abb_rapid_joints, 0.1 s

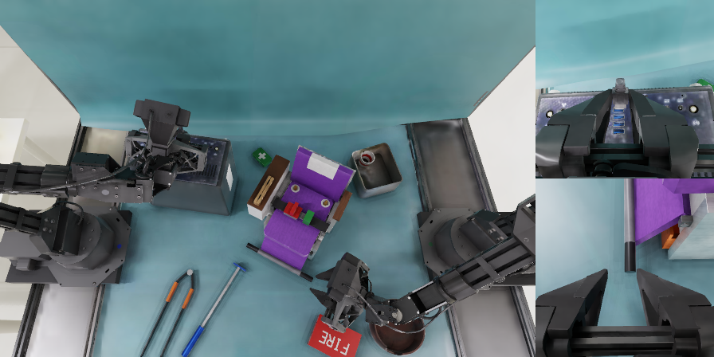R joints 34 8 44 -75 40 123, -96 -102 61, 31 63 -71, 88 -47 -3, 27. L joints 5 -18 36 58 75 -89, 195 211 255, 83 -4 -56, -15 -98 -15, 15. Camera -189 14 860, 42 1 -91, 1 -100 0
T_ROB_R: MoveAbsJ [34.3,8.4,44.1,-75.0,39.8,123.3], vmax, fine, tool0;
T_ROB_R: g_MoveTo 27.1;
T_ROB_L: MoveAbsJ [4.9,-17.5,35.7,57.7,74.5,-89.1], vmax, fine, tool0;
T_ROB_L: g_MoveTo 14.7;

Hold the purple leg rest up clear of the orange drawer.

T_ROB_R: MoveAbsJ [34.2,8.8,44.9,-75.3,40.5,123.5], vmax, fine, tool0;
T_ROB_R: g_MoveTo 27.6;
T_ROB_L: MoveAbsJ [3.2,-17.5,36.9,57.8,75.4,-90.7], vmax, fine, tool0;
T_ROB_L: g_MoveTo 0.0;
